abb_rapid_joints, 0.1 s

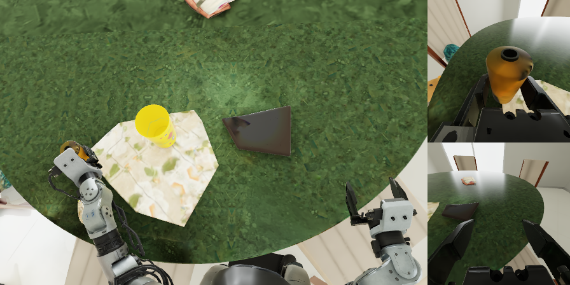R joints -27 -8 -32 -50 -24 72 67, 308 -204 160, 93 27 -26, 27 -96 -2, 82. L joints -18 49 38 11 -44 39 22, 275 506 95, 60 71 -37, 76 -65 -2, 47. Camera 145 24 866, 27 16 -95, 19 -97 -11
T_ROB_R: MoveAbsJ [-27.0,-7.5,-31.7,-49.7,-24.2,72.0,66.9], vmax, fine, tool0;
T_ROB_R: g_MoveTo 81.8;
T_ROB_L: MoveAbsJ [-17.6,49.3,38.2,11.2,-44.3,38.6,22.1], vmax, fine, tool0;
T_ROB_L: g_MoveTo 47.4;

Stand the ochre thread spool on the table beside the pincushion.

T_ROB_L: MoveAbsJ [-14.4,50.2,41.0,12.1,-44.8,37.5,18.7], vmax, fine, tool0;
T_ROB_L: g_MoveTo 36.8;
